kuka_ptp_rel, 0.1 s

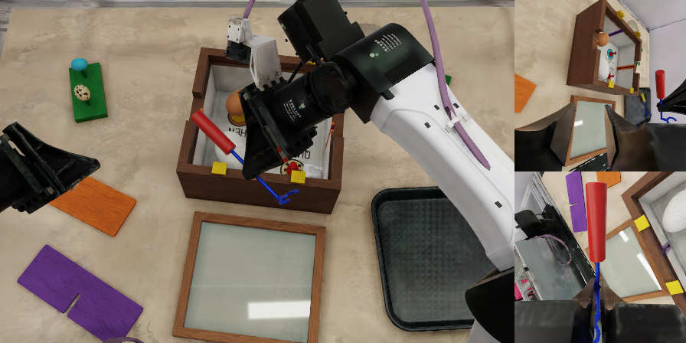R joints 35 107 110 -66 -39 2, 272 9 246, -7 71 -70, 64 -51 -58, 4. L joints 12 55 47 -29 38 -30, 280 243 230, 75 -47 -47, 1 -70 71, 36. Camera 0 2 855, 40 0 -92, -1 -100 0

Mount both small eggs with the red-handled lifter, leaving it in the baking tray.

R: PTP_REL {A1 -0.08, A2 0.39, A3 0.57, A4 1.12, A5 -0.97, A6 -0.94}
R: GRIP(0.0)
L: PTP_REL {A1 0.40, A2 3.03, A3 2.66, A4 -1.76, A5 0.94, A6 3.35}
L: GRIP(35.9)
